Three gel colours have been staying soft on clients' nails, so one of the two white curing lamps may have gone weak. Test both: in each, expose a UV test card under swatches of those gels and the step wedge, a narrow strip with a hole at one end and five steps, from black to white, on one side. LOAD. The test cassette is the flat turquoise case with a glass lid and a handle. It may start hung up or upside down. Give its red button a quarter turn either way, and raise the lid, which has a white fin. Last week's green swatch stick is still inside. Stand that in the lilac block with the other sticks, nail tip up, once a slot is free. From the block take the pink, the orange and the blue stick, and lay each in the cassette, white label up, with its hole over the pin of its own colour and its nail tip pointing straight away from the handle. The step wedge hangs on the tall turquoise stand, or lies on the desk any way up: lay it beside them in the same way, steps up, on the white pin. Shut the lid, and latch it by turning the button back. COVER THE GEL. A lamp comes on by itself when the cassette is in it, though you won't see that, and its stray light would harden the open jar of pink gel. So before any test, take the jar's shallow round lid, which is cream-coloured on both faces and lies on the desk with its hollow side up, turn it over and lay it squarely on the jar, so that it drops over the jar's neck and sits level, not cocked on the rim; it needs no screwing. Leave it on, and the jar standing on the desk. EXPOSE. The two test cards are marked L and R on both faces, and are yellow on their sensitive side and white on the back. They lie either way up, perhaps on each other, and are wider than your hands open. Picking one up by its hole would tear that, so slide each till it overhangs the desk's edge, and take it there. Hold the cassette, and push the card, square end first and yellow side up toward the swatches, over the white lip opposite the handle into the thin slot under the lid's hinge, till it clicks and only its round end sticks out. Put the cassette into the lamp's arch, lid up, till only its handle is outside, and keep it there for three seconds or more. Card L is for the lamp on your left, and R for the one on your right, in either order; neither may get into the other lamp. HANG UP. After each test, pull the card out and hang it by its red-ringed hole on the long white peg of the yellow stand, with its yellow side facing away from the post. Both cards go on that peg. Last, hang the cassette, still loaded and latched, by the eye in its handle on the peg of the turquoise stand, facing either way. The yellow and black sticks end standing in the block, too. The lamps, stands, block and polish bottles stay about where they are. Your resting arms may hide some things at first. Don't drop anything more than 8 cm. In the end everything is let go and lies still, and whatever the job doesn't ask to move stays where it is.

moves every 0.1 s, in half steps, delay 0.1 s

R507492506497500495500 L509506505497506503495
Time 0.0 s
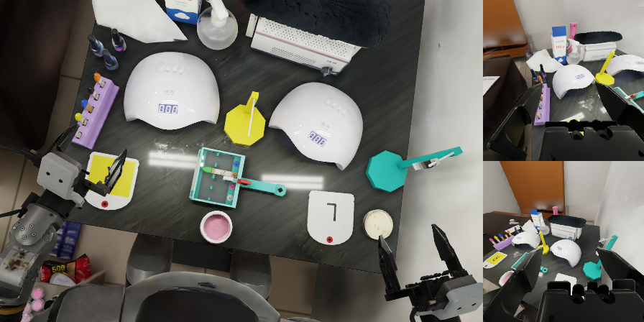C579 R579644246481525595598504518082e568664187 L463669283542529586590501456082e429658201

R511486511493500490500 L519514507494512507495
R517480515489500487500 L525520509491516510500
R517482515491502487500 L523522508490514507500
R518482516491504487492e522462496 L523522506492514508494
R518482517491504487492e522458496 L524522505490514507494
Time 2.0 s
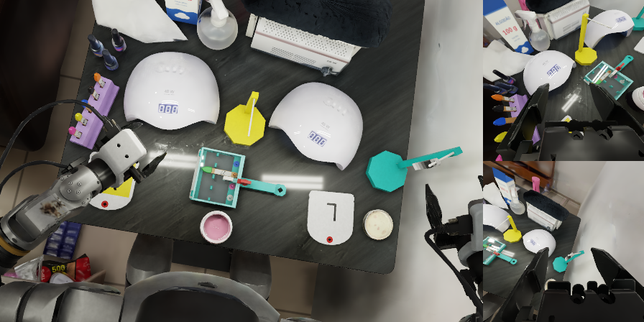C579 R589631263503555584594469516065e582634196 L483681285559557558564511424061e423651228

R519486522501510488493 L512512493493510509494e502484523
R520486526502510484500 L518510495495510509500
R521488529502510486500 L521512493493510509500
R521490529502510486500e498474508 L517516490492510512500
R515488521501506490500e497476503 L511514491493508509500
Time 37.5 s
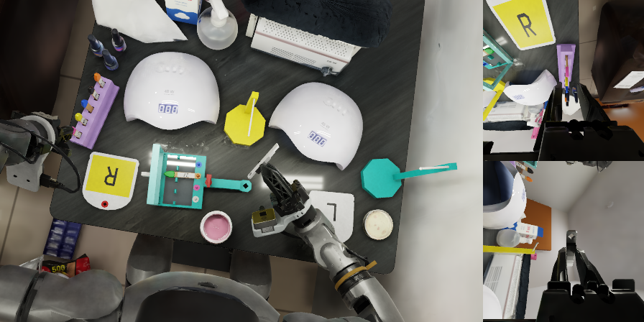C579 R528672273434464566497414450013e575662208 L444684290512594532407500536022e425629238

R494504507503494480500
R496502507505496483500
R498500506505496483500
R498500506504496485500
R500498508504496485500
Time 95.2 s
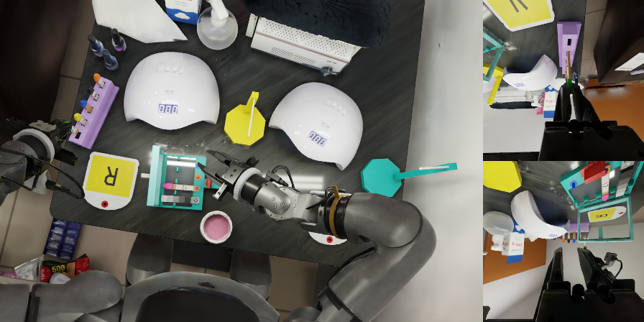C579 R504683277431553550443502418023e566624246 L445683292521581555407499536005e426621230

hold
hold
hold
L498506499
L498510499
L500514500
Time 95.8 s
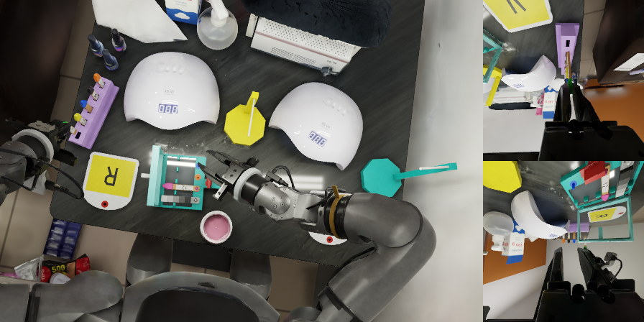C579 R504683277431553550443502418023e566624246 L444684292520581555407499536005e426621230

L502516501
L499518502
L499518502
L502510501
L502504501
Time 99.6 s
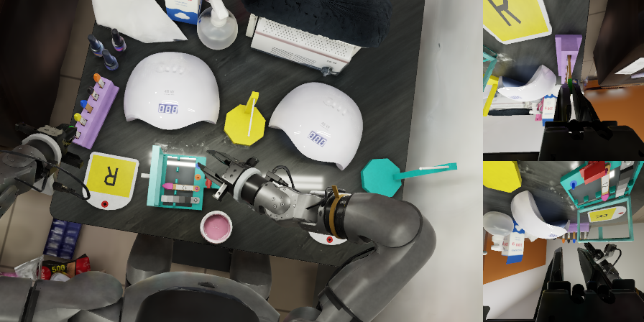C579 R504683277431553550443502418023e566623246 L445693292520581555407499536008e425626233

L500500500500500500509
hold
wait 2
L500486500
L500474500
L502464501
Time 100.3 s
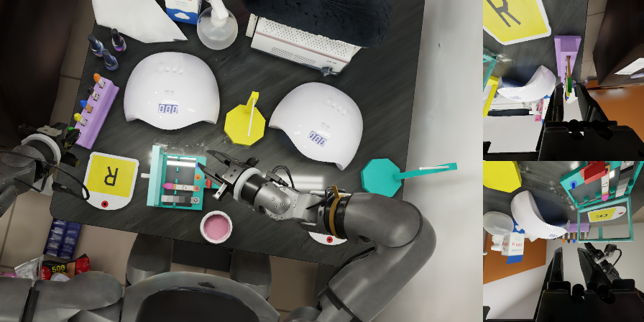C579 R504683277431553550443502418023e566623246 L444692292519581555407498536019e425626233

L506460502
L514456518501502496500
L519452536504504495500
L525460561502504494500
L524470569499504498500
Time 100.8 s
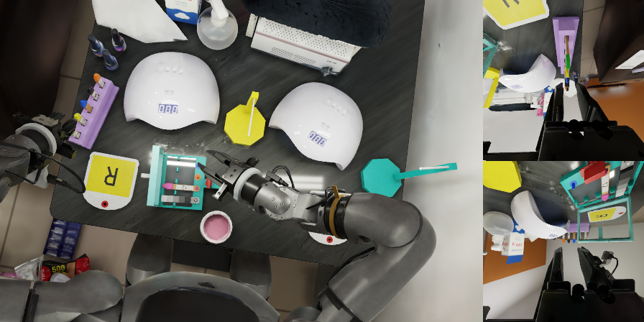C579 R504683277431553550443502418023e566623246 L446684296521580556407498538019e425625233

L516480561
L504486553496498505500
L506492545494498507500
L509494542492498506500
L503496534492496506500
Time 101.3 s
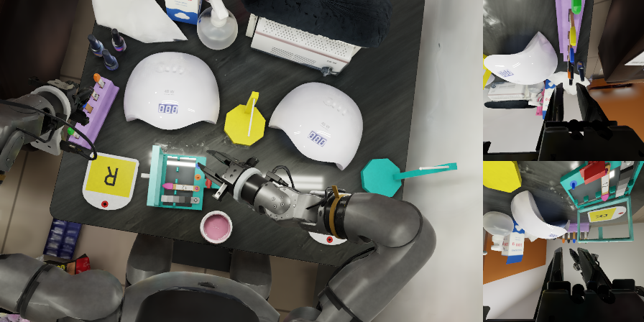C579 R504683277431553550443502418023e566623246 L452682309523582552408500540019e428635245

L500498523495496505500
L500502516
L504504514498498501500
L508502517
L508500517499500502500
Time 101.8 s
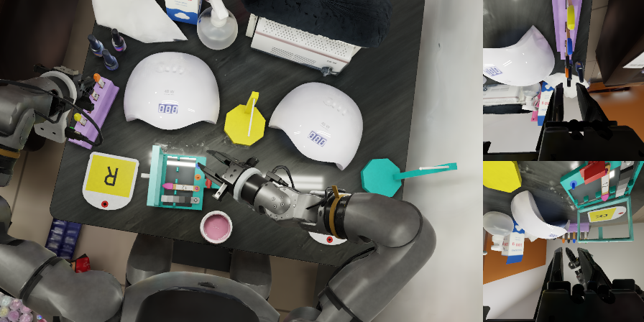C579 R504683277431553550443502418023e566623246 L452684313520585549407500538019e432638251

L508500517499500504500
L510500515
L507498512
L504494507
L507490506e503486503
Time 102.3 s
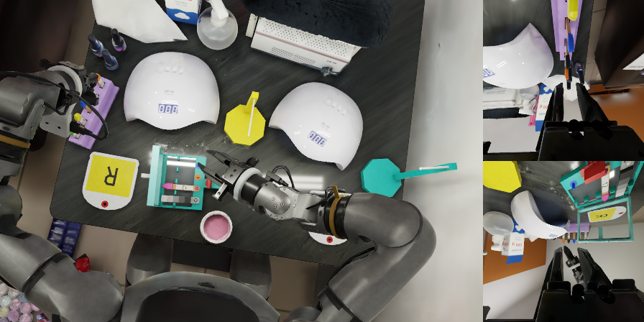C579 R504683277431553550443502418023e566623246 L453686315517587547407499537019e434638254

L507488506e501486502
L507490504
L510494503
L507492504
L505492504
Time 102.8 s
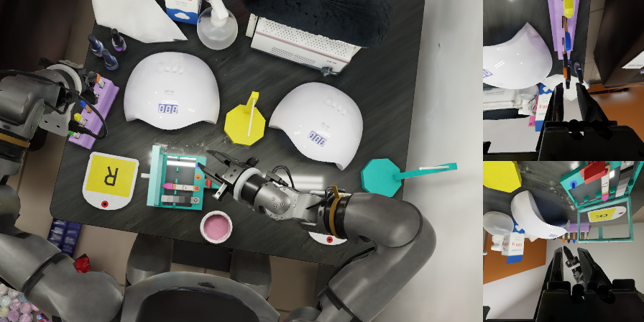C579 R504683277431553550443502418023e566623246 L453685316517587547407497537019e434637255

L503494503
hold
hold
hold
R501498498502500499500 L502512501
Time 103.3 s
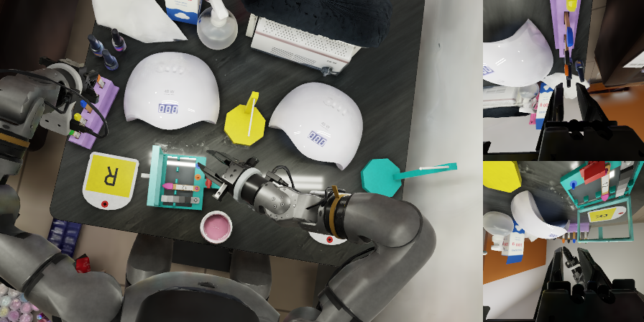C579 R504683277431553550443502418023e566623246 L453684316517586548407498538019e434637255

R502496499505500497500 L503524503498500499500
R505494497505500497500 L504534501
R507494498507500498500 L504536501496502499500
R505496497 L500530500
R503498497 L501522504
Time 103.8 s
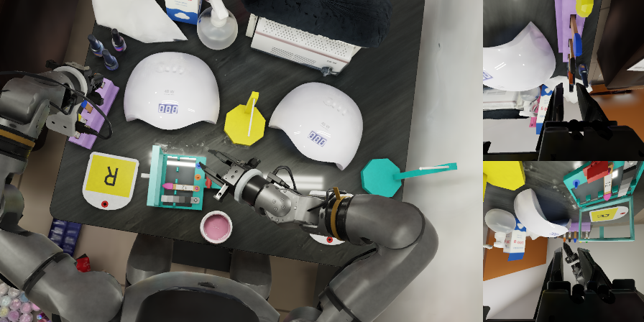C579 R505682277432552552442505419023e566623246 L455689316520586547408500538019e435639255

L498520506
L500518506e507496506
L496518505e507494506
L498516501
L498514499
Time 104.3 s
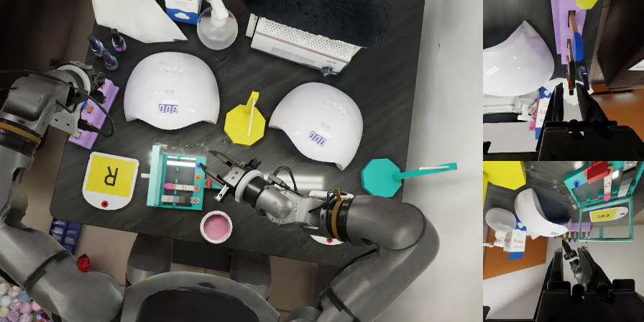C579 R505681277432552552442506419023e567623245 L455692318519586547408499539019e436639257

L504506501
L502504499
L502502499500502500486
L502502499500502500486
L500502500500500500495
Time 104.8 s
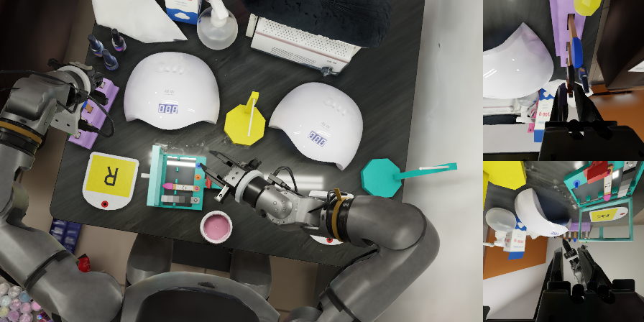C579 R505681277432552552442506419023e567623245 L455693318519586547408499538008e436639257

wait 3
L501494498500500500506
L501486498
L501476498
L500470500
L500466500
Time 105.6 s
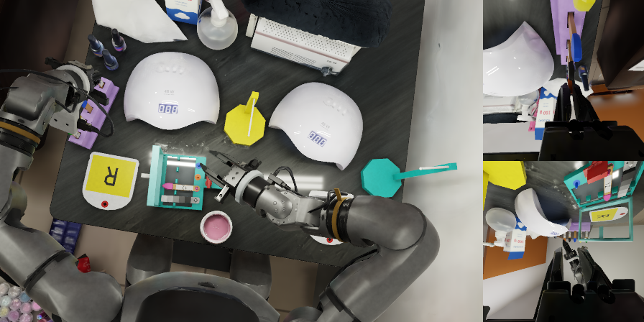C579 R505681277432552552442506419023e567623245 L455691318519586547408499539005e436638257

L500464500
L502470501
L512474495497502495500
L519474491496504493500e501478498
L524470490497504489500e499478498
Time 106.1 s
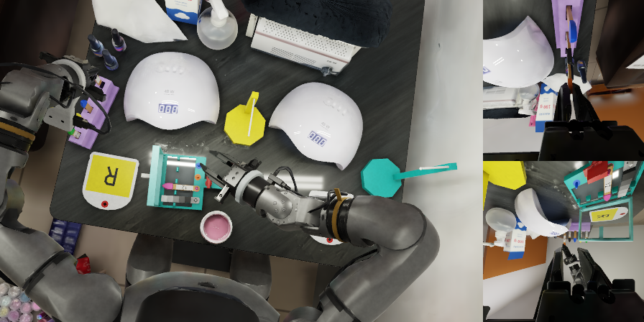C579 R505681277432552552442506419023e567623245 L455685318519586546408500539005e436635257

L520478487494502490500
L521482483493504490500
L521476483493504490500
L522474481495504488500
L524472482495504488500
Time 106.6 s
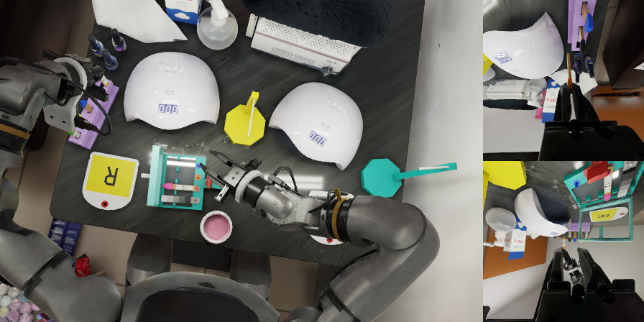C579 R505681277432552552442506419023e567623245 L459680315526587543409507541005e436632256

L525470484496506486500
L522474488497504489500
L521478483495504488500
L526478482494504486500
L528478481492506483500
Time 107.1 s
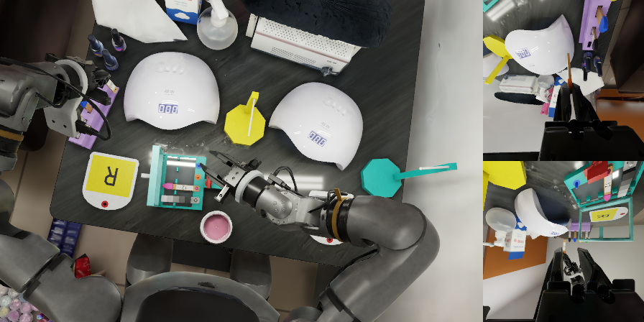C579 R505681277432552552442506419023e567623245 L463676312533586539411516542005e435630255

L529478479492506483500
L529478477494506484500
L524480482496504486500
L528484483494506486500
L530490481494506486500
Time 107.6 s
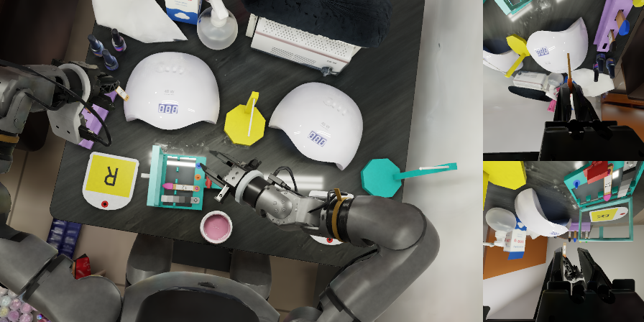C579 R505681277432552552442506419023e567623245 L467673308543584533414527544005e435630254

L533490478492506483500
L536490477492506483500
L533490478492506483500
L533494478490506483500
L533498478490506483500
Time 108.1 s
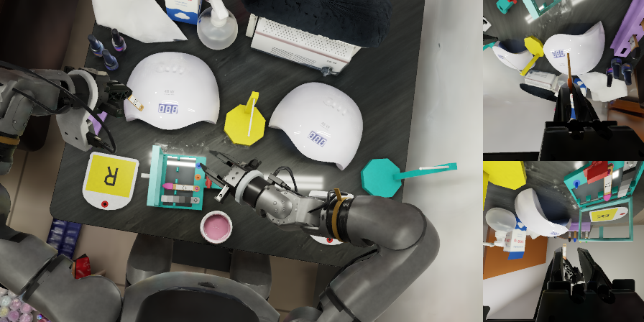C579 R505681277432552552442506419023e567623245 L473671303552581527419538545005e434630254

L534500476493506481500
L538500477493506481500
L537498479493506481500
L527496487496504486500
L527498485496504486500
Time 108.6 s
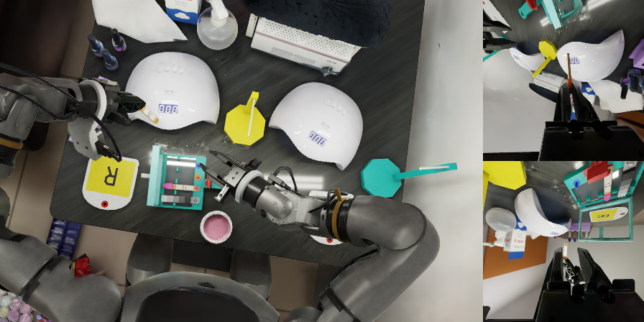C579 R505681277432552552442506419023e567623245 L479673299561576520425549545005e434632254

L530502483496504484500
L533504480495504482500
L533504480495504482500
L532500482495506480500
L527498485496504484500
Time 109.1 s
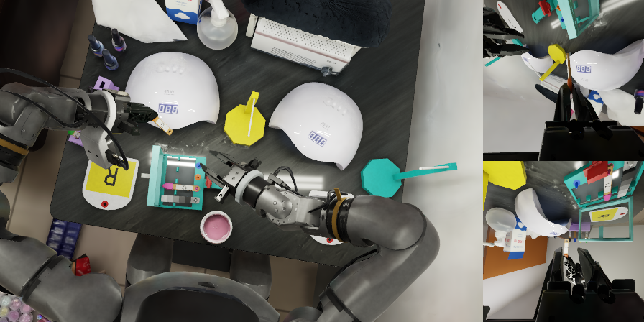C579 R505681277432552552442506419023e567623245 L484676295569571515431557544005e433634253

L525500486498504485500
L525502486498504485500
L523502486498504485500
L520500487497502487500
L520500489497502489500
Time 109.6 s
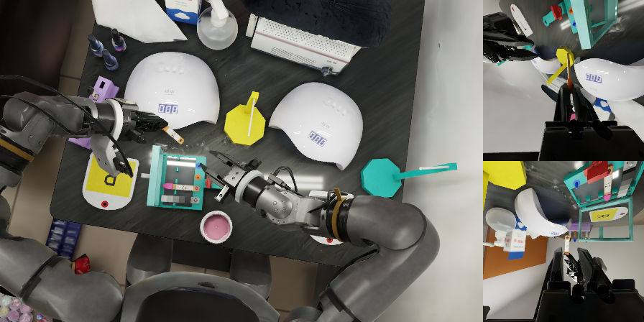C579 R505681277432552552442506419023e567623245 L488678291575565511438564544005e432636252

L517500490497502489500
L517500490497502489500
L517500490499504489500
L515500490498504491500
L512498493500502494500
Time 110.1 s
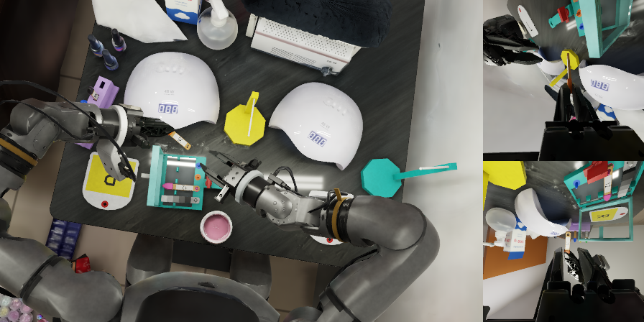C579 R505681277432552552442506419023e567623245 L491679290578561509442568544005e432637252

L510500494499502496500
L510502493498502493500
L510502493498502493500
L510502493498502493500
L510502493500502494500
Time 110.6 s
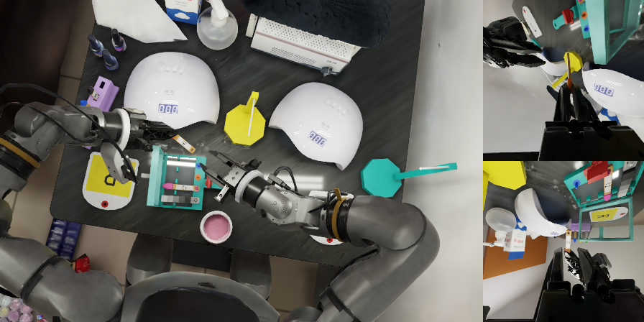C579 R505681277432552552442506419023e567623245 L492680288581558508445571543005e432638252

L510504493500502494500
L510502493500502494500
L510502493
L511502491497502495500
L511502491497502495500
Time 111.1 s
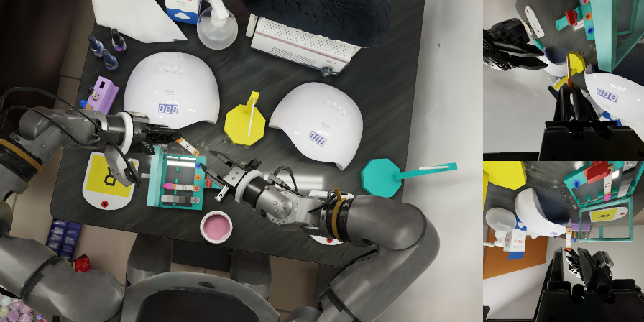C579 R505681277432552552442506419023e567623245 L494681287583555507448573544005e432639252

L508502494
L505500495
L503498497
L503498497
hold
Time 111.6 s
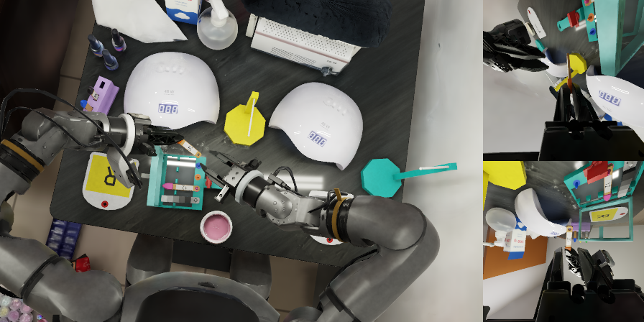C579 R505681277432552552442506419023e567623245 L495681286584554506449574543005e432640252

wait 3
R495504505
R490508507
R487510511
R486506513
R486506513
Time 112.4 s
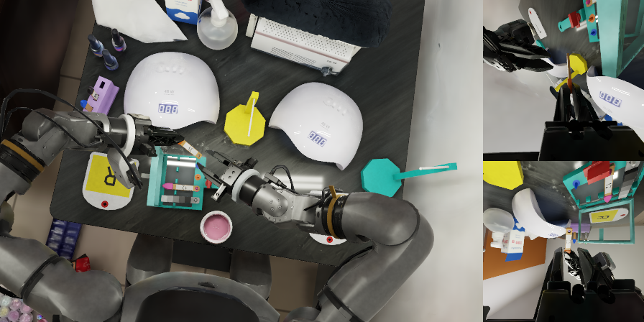C579 R504683278432552552443507418023e565624247 L495681286584554506449575543005e432640252

R489504511
R489504509
R491504510
R492504508501500502500
R492502508
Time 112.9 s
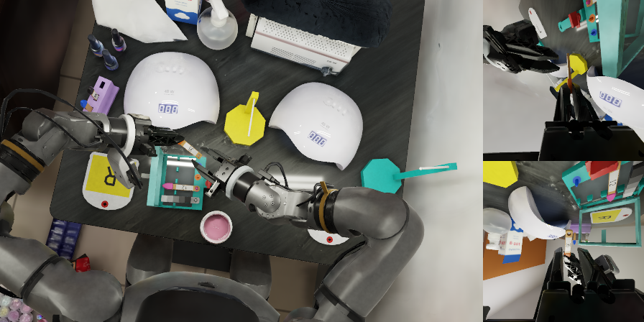C579 R501685279432552552443506418023e563626249 L495681286584554506449575543005e432640252

R490502507
R490500507
R492502508
R492502508
R490502507
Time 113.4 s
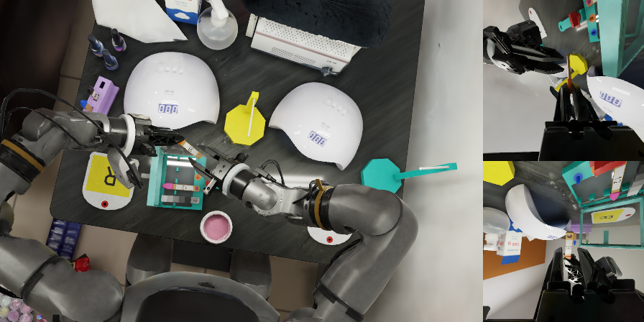C579 R500686280432551552443507418023e562627250 L495681286584554506449575543005e432640252

R490502507
R490504507
R492502506
R495500505e488496507
R496500505e488494507
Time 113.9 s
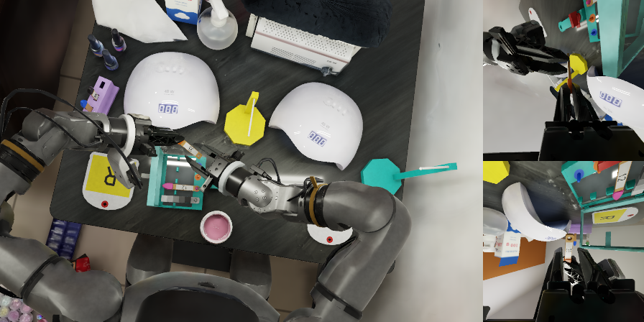C579 R498687281431551552443506418023e561628251 L495681286584554505449575543005e432640252

R499498504500500500484
R501498504500500500484
R499496504502500501493
R499496504
R497496503
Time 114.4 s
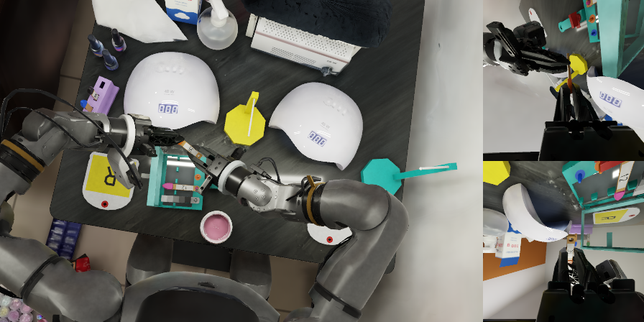C579 R498687282432552552442506418011e559628252 L495681286584554505449575543005e432640252

R498496501
R498496501
R496498499
R498498501
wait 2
L500500500500500500514
L500500500500502500514
L490494499500500500509
R502504499 L477490500
R502504499 L477488502
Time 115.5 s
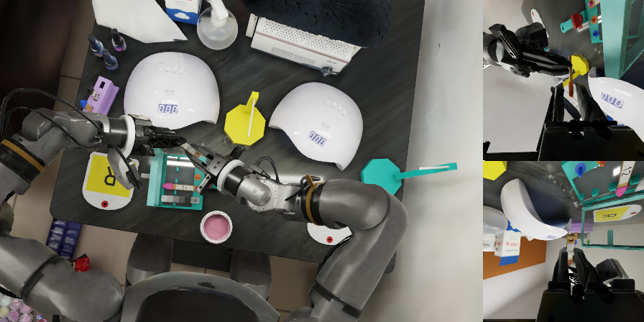C579 R498686282431550552442506418011e559628252 L495681285585553505450576543018e432640251

L477488502
L472484503
L474488503
R508504492495496495500 L473494509506498510500
R515506483492492492500 L470498512506498516500
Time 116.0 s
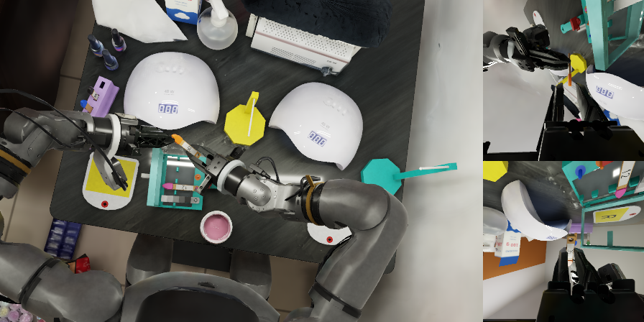C579 R498686282432551552443507418011e559627252 L490678285585553505450576543018e430637249

R519510478491488487500 L464500517509496521500
R519512476491488487500 L464504517507496521500
R519512478491488487500 L462504518509494521500
R518510480491490487500 L461502520508494523500
R518508480491488487500 L459502520508494523500
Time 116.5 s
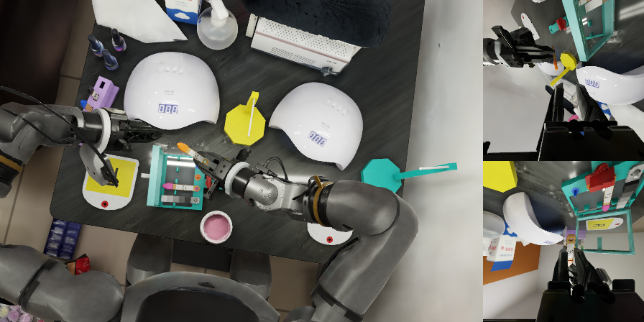C579 R501688278432559544451507413011e560623250 L484677288577563509441567545018e430635249

R518508480489490487500 L460502518506494522500
R515508483491492489500 L467504516507494519500
R513508485491492489500e510496493 L467504516507494521500
R512508487493490490500e510496493 L464502517507494521500
R510504488493488488500 L460502518508494523500
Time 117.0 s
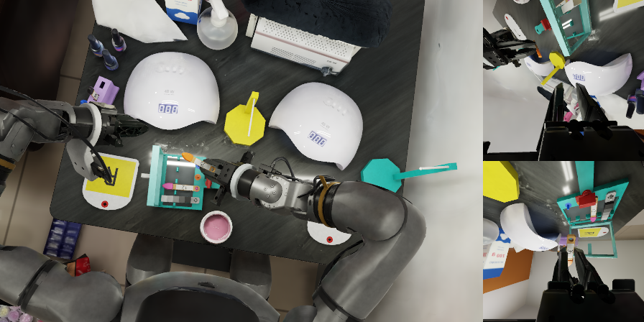C579 R504689275434567535458505409011e561620249 L479677290569571513432558545018e430633248

R506506485493486488500 L457502519508492523500
R505504489494490490500 L464502517507494519500
R505510491493492490500 L464502517505494518500
R504510495493492488500 L462502518507494521500
R501512496494490486500 L457504519508492523500
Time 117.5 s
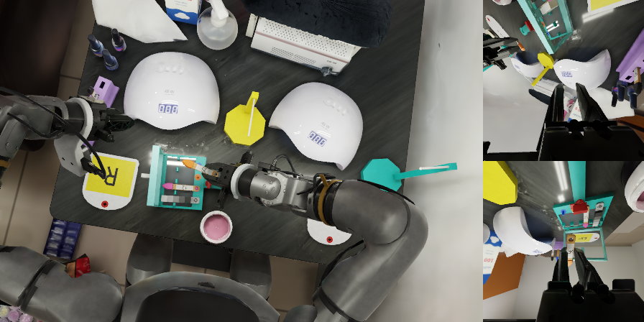C579 R505689272437573526466505406011e560618249 L473677293560578517425547545018e430632248

R501512496494490484500 L457504519508492525500
R502508499495492488500 L465504515505494520500
R498510499495494488500e490502506 L465504515505494520500
R496512501495494488500e485504510 L462508516504494522500
R489516501496492486500 L458508517506492524500
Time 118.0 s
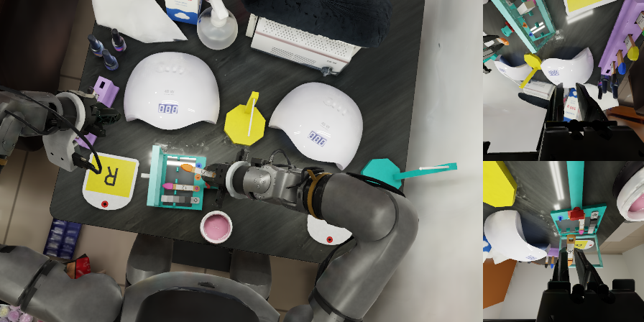C579 R504691271444581518475504403011e555616251 L466677296547585523417534544018e430630248

R491518502494492484500 L456510517506492524500
R495512505497494489500 L463508513505494520500
R494512507497496489500 L465510515505494520500
R490516506497496489500 L465512515505494520500
R488518507497494487500 L462512516504494522500
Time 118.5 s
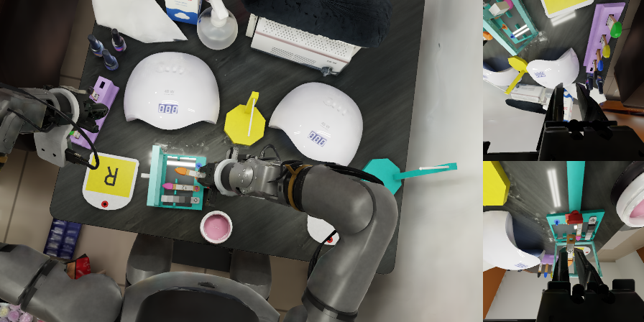C579 R502695271450586511482502402011e550617253 L460679298536589527412522543018e430630249

R491516510499496487500 L462512516505494520500
R493514510499496489500 L465512515505494520500
R493510509498498491500 L468510512503494518500
R493508509500498494500 L472510511502496515500
R496510507500500494500 L475512509503496513500
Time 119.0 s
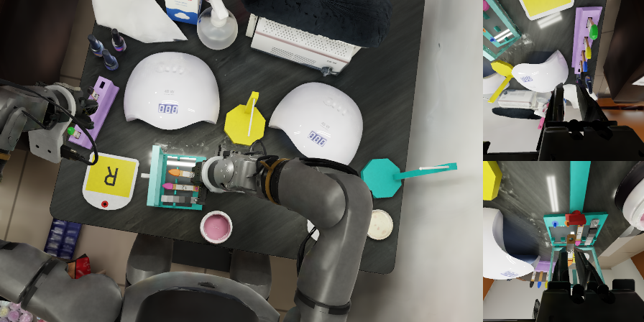C579 R499699271458590506488501401011e543619255 L455681301524592530409511540018e431630250

R495510509500500494500 L475512509503496513500
R496510507500500494500 L476510510503496511500
R496508505500500494500 L477512508503496511500
R498508506 L477512508503496511500
R498508506499500496500 L479510507501498511500
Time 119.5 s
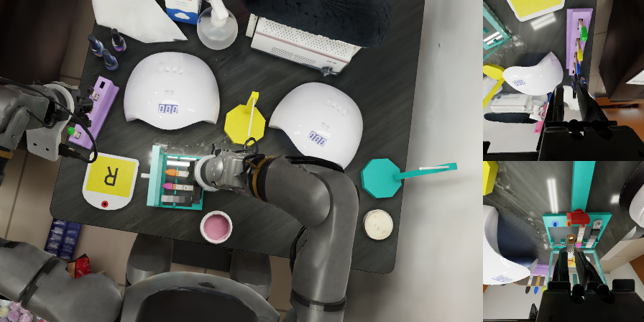C579 R498701271462592505490501401011e539620256 L452683302519593531408506539018e431631250

R498508506 L479508507501498511500
R499508504497500495500 L479508507501496511500
R499508504 L484506506502498509500
R499510504499500496500 L486504504502498507500
R498510506 L486504504502498507500
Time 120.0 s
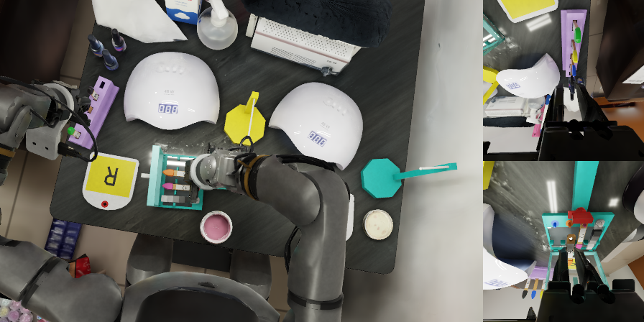C579 R496702272464593504491501400011e536621256 L451684302516594531408502539018e432631251

R499512504499500496500 L487502503
R500512506499500496500 L487502503
R499512504500500494500 L491502502
R501510504 L491502502
R503506505
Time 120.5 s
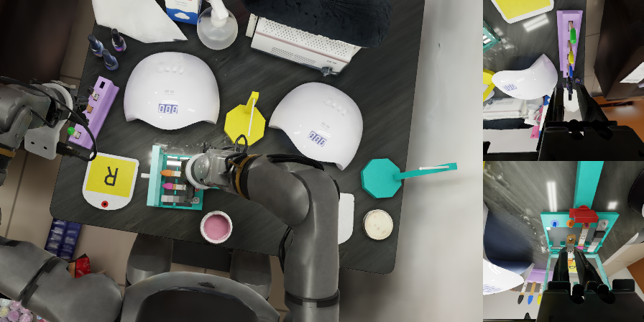C579 R495704272467594503493501400011e534623257 L449684303513594532408500538018e432631251

R505502505
R503504503
R503504503
R503502503
R503502503
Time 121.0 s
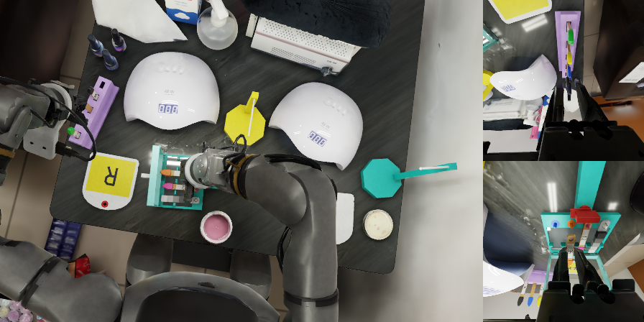C579 R495705272467594503493501400011e533623257 L449685303513594532407499538018e431631251

R504502501
hold
hold
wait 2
R500502500 L500508500
R500504500 L499514502
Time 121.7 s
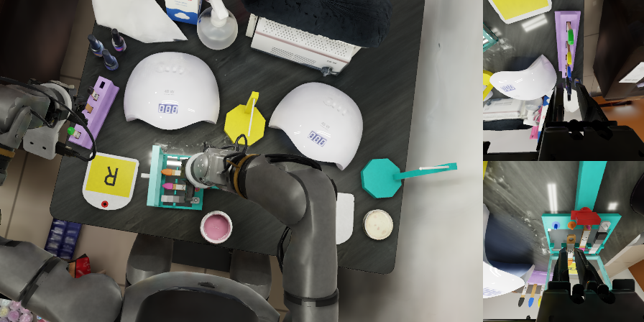C579 R495705272468595503492501400011e533623257 L449685303513594532407499538018e431632251

R500504500 L499518504
R501504498 L501516504
R499504498 L503514503
R499504498498498499500 L501514502
R499504498 L501512504
